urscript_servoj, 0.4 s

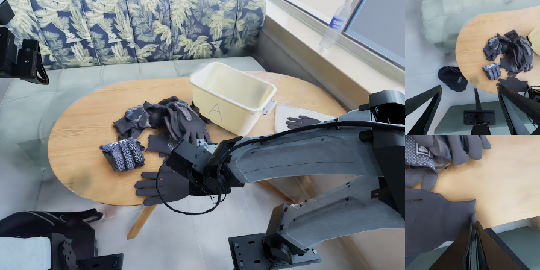R joints 54 77 31 -31 25 55, 190 -94 24, 46 -10 -88, -9 -99 6, 9. L joints 13 76 99 -84 5 11, 270 277 319, 49 2 -87, 1 -100 -2, 98. Camera -92 5 544, 66 -16 -74, -15 -99 8
servoj([0.9344, 1.3452, 0.5354, -0.5431, 0.4365, 0.9579]) # right
rq_move(232) # right
servoj([0.2269, 1.3292, 1.7292, -1.4715, 0.0876, 0.1947]) # left
rq_move(0) # left

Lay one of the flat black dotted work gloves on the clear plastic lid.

servoj([0.6230, 0.9314, 0.6484, -0.8926, 0.3264, 0.6253]) # right
rq_move(246) # right
